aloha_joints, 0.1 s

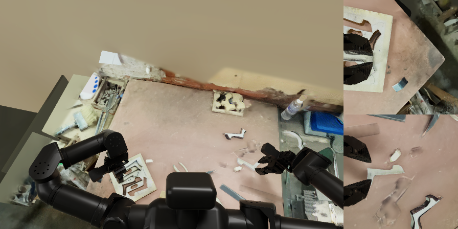R joints -21 -118 46 -127 -58 22 33, 301 -404 73, 17 29 -94, 86 -52 -1, 39. L joints 51 110 46 -128 -42 -89 -46, 203 349 75, -16 20 -97, 79 62 -1, 15. Camera -22 36 1176, 49 3 -87, 4 -100 -1
[0.896, 1.916, 0.796, -2.227, -0.739, -1.545, -0.807, 0.16, -0.365, -2.053, 0.798, -2.215, -1.016, 0.377, 0.582, 0.42]

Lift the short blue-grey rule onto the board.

[0.537, 1.787, 0.508, -2.218, -0.993, -1.559, -0.522, 0.45, -0.365, -2.053, 0.798, -2.215, -1.016, 0.377, 0.582, 0.42]
